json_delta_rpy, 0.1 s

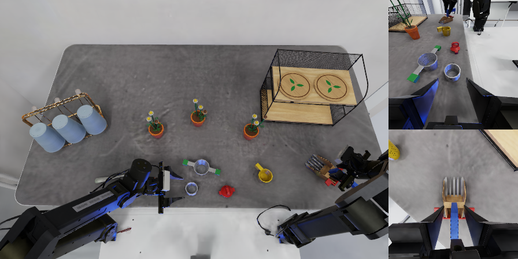R 207 -498 61, 22 23 -95, 69 -73 -2, 42. L 142 59 49, 5 -83 -56, -100 -5 -2, 63. Camera -7 2 887, 41 1 -91, 1 -100 -1

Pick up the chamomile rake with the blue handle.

{"right": {"position": {"x": 0.3, "y": 0.7, "z": -2.3}}, "left": {"grip": 0.68}}
